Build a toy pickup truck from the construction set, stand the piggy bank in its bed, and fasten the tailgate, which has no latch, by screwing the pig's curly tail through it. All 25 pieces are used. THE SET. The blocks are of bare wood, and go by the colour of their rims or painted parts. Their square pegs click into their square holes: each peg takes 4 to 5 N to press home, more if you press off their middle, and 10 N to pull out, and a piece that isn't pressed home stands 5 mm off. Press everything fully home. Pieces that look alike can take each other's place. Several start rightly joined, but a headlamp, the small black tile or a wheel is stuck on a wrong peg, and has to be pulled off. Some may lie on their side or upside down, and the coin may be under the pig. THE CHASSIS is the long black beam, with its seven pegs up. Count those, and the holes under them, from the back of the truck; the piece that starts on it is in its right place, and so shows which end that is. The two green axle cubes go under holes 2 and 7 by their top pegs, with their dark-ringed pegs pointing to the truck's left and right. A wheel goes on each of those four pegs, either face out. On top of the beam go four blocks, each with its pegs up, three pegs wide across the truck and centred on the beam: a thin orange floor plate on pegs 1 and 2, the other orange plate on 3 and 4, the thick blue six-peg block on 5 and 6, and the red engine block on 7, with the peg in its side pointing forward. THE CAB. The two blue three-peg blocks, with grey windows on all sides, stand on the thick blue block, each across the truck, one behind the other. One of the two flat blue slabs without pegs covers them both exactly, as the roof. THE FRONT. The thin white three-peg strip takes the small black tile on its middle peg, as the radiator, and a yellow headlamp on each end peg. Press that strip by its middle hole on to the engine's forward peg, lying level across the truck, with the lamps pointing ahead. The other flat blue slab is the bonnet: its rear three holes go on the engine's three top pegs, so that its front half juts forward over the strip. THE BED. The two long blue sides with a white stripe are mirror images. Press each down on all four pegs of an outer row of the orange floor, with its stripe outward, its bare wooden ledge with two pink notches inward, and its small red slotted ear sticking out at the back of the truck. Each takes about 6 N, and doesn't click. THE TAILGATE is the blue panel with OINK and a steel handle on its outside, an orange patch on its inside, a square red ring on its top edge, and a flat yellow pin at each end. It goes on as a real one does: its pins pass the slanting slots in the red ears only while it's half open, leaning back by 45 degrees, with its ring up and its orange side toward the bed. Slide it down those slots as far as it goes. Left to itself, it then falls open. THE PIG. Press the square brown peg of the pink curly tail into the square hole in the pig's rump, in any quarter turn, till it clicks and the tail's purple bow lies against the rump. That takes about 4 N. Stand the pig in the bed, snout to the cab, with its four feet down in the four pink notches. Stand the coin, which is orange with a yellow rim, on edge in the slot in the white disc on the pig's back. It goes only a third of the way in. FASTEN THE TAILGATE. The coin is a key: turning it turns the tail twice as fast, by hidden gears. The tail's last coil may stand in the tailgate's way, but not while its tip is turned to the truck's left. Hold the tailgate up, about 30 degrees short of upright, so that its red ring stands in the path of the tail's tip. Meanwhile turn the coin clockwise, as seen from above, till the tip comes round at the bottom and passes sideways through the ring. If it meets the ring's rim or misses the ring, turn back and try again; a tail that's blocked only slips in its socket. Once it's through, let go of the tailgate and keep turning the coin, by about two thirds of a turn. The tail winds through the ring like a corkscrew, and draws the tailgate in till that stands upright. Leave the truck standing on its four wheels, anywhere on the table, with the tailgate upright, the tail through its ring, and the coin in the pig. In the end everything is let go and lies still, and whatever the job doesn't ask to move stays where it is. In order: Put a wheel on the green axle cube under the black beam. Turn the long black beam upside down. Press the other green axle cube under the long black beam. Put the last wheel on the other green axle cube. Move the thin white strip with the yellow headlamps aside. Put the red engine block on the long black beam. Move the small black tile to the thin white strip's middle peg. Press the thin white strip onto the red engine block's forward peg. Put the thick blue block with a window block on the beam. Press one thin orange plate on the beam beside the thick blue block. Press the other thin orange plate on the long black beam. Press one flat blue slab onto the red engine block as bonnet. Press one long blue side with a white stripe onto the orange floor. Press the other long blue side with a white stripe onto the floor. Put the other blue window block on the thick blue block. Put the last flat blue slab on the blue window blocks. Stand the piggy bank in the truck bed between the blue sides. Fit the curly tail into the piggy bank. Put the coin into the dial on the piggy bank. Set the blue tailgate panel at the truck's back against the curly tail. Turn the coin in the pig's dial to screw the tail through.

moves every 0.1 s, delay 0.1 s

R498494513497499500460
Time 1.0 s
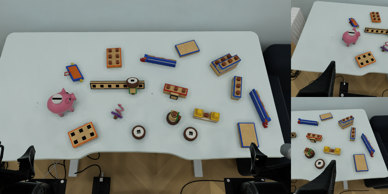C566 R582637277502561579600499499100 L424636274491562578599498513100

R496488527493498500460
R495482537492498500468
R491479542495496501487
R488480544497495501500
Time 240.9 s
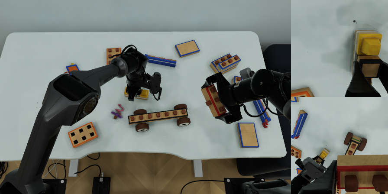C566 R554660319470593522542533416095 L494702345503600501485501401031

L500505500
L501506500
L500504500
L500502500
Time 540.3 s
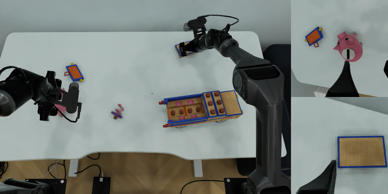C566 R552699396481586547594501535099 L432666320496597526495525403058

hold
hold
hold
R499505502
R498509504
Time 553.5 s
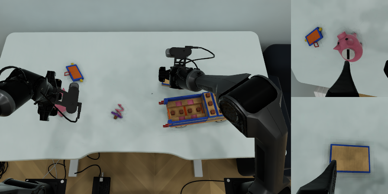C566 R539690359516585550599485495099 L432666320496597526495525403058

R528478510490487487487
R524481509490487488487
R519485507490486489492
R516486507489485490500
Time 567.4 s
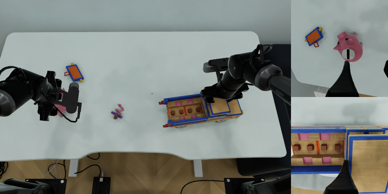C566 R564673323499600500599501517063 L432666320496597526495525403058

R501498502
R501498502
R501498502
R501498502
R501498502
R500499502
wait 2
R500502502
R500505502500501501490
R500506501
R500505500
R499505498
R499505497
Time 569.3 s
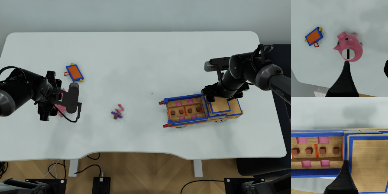C566 R565674324499600501599501516063 L432666320496597526495525403058

hold
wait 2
R498500499
R497501499500499501490
R497501499
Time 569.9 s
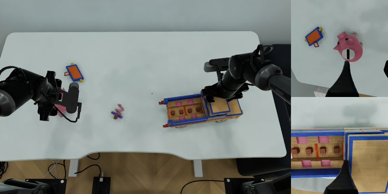C566 R564674324498600501599502516063 L432666320496597526495525403058

R498501499
hold
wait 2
R499502500
R499503500
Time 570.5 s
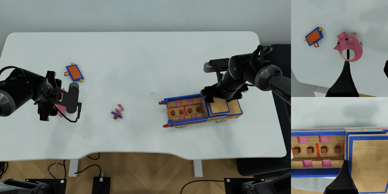C566 R564675323497600501599502516063 L432666320496597526495525403058

R499505500
R499505500
R499504500
R499502500
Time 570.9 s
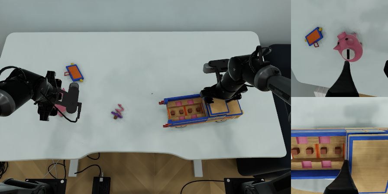C566 R564676323497600501599503516063 L432666320496597526495525403058

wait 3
R500501498499499500490
R501502498
R501506495497500500490
R501508493496500499490
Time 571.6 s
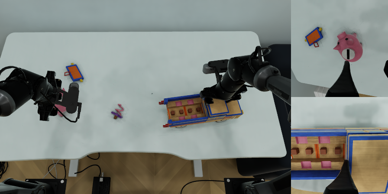C566 R564677323497600500599503517063 L432666320496597526495525403058

R502510491495500499490
R502510491495500499490
R503513488494500499490
R503516486493500499490
R504518484492500498490
R504519483492500498490
R504521481491500498490
R505524478490500498490
R505526477489500498490
R505526477489500498490
R506527475489499497490
R506529472488499497490
R507531469487500497490
R507533466485500497490
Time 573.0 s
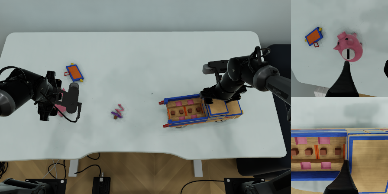C566 R564677323497600500599503516063 L432666320496597526495525403058

R508535464484500497490
R508535461483500496490
R509536458482499496490
R500500500500500500490
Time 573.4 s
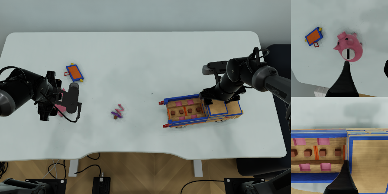C566 R564678323497600500599503516063 L432666320496597526495525403058

R500500500500500500490
R500504495
R501505495
R500503496498500500515
R499500496498500500515
R499501496498500500513
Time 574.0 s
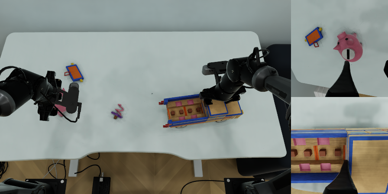C566 R564679323497600500599503516076 L432666320496597526495525403058

R499500497
R500500497
R500500497
R500500497
R500500497
R500500497
R500500498
hold
R500491499 L496503502497495497539
R500482499 L491506503495489493539
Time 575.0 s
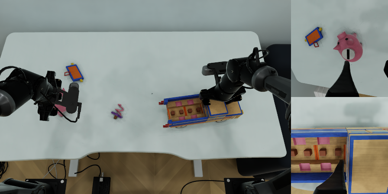C566 R564679323497600499599503516077 L431666320496597525496525403072

R500474500 L489509505493485490525
R500469503 L489511507492484488506
R500477503 L489513508493484487500
R500486502 L489515508493484487500
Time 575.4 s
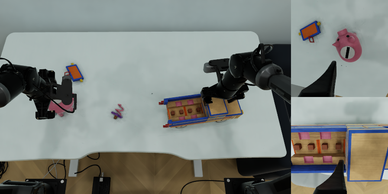C566 R564672322497600498599503517077 L427670322504598519516518403097

R500493502 L489517509494484487500
R500495503 L489519511495484487500
R500494503 L488523512496484487500
R500495503 L488525513498485487500
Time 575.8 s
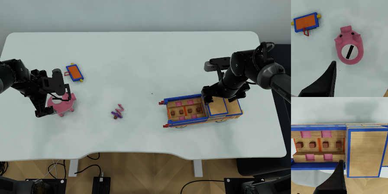C566 R564671322497600497599503517077 L424675324512598515534510406097

R500495503 L492519512499489491500
R500495503 L495517511501492494500
R500495503 L497516510501494497500
R500495503 L498517508501496497500
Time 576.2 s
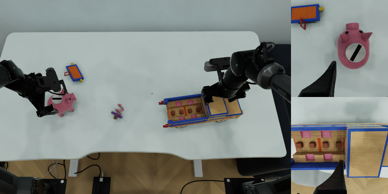C566 R564671322497600497599503517077 L421682326521597514547503412097

R500495503 L497515507501497498500
R500497502 L497512506501497498500
R500498501 L498511505501497499500
L499510505
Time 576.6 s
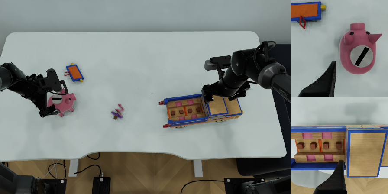C566 R564670323497600498599503517077 L421687328522596515549503413097

L499510504501498499500
L499510504500498499500
L499508503
L499505502
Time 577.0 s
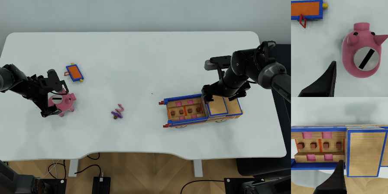C566 R564670323497600498599503517077 L421689328522596516550502414097

L499503502
L499502503
L499502503
L499501502
L499501502
L499501502
L499501502
L500501502
L500501502
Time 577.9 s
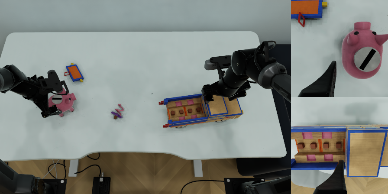C566 R564670323497600499599503516077 L420690328522596516551502414097

L500501502
hold
hold
hold
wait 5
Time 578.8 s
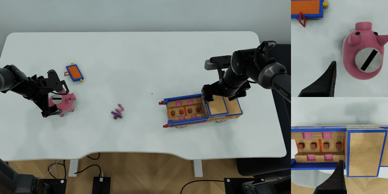C566 R564670323497600499599503516077 L420690329522596516552502414097

L503507501
L506514502500501499500
L505513501
L506513501
L506512501
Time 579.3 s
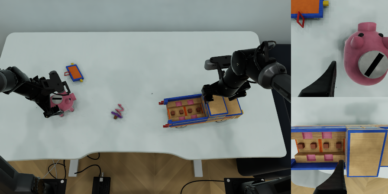C566 R564670323497600499599503516077 L421693330523596516552502415097

L506513501
L505509500499502500500
L504508500
L504507501
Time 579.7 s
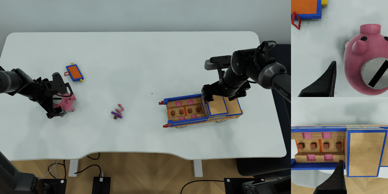C566 R564670323497600499599503516077 L422697330523596516551502414097

L504508502
L505508502
L505508502500501499500
L504505501
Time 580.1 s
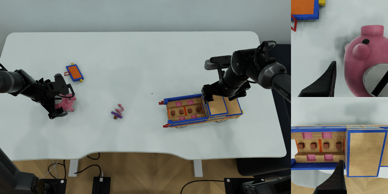C566 R564670323497600499599503516077 L423700330523596515551501414097

L503502500
L502500500
L502500500
hold
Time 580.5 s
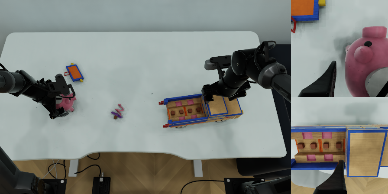C566 R564670323497600499599503516077 L423701331524596516551502414097

L502500500
L502500500
L502500499
L502500499
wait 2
L501500499500500500460
L501500499500500500460
L501500499500500500460
L501500499500500500460
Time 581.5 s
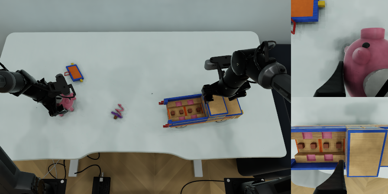C566 R564670323497600499599503516077 L423701331524596515550501414076

L501500499500500500460
L501500499500500500460
hold
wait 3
R495488503501494500470
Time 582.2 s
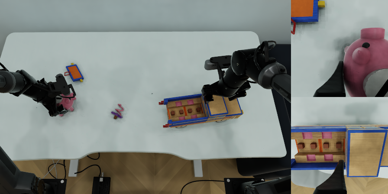C566 R564670323497600499599503516077 L423701331524596516550502414076

R489476506503487500470
R484476509504481500483
R482482509505478500500
R482490508505477499500
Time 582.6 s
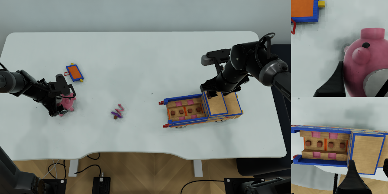C566 R560663325496600502595503531048 L423701331524596516550502414076

R482494507505476499500
R481496508505476498500
R481497509506476498500
R481500509506476498500
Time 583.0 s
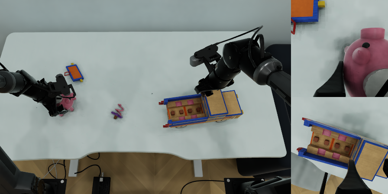C566 R554661327496600506585500553048 L423701331524596516550502414076

R480502510506476498500
R479504510506476498500
R478504511506476498500
R478505510507476498500
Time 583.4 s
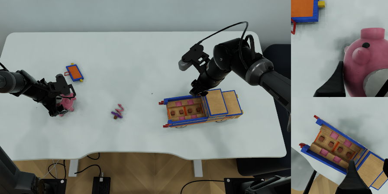C566 R548661329495599510569496572048 L423701331524596516550502414076

R477506510507476498500
R476507509507476498500
R476507509507476498500
R476507508507476498500
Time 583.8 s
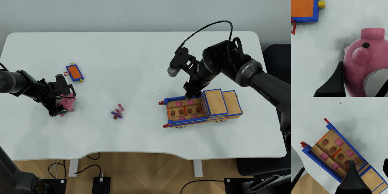C566 R542663331493599515549490587048 L423701331524596516550502414076

R476507508507476498500
R475508507507476497500
R474509507508476497500
R473510506508476497500
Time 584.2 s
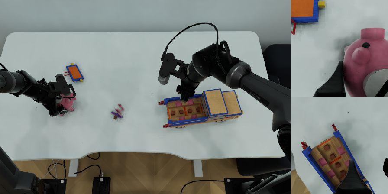C566 R536664332491598518529485595048 L423701331524596516550502414076

R473510505508476498500
R473510504507477497500
R473510504507477497500
R473511503507477497500
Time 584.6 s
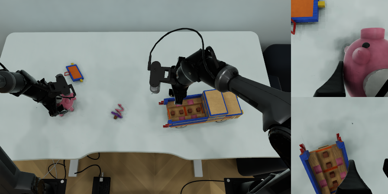C566 R527667333488597523502477597048 L423701331524596516550502414076

R473511502508476497500
R472512501508476498500
R471513500508476498500
R472514499507476497500
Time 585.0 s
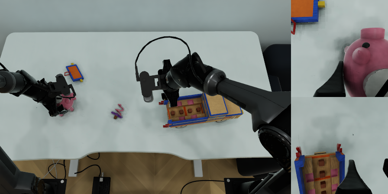C566 R519670334484595526477470593048 L423701331524596516550502414076

R472515498507477497500
R471515498508477497500
R470514497508477498500
R470515496508476498500
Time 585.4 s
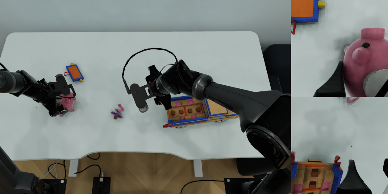C566 R511674333481594528455466582048 L423701331524596516550502414076

R470515496508476498500
R470517495509477498500
R469518494509477498500
R469519493509477498500
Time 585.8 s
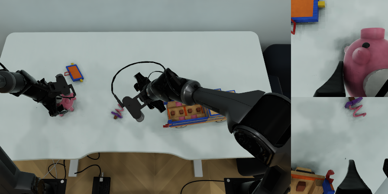C566 R502679331476592530435462566048 L423701331524596516550502414076

R469521492508477498500
R469522491508477498500
R471522492508479498500
R478518494507483499500
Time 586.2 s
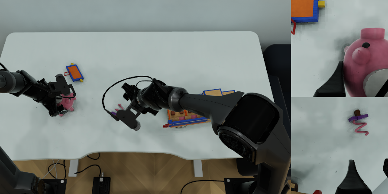C566 R493686328471591530421460546048 L423701331524596516550502414076

R482517497505488500500
R485516499504491500500
R487516499503492500500
R488514499503493500500
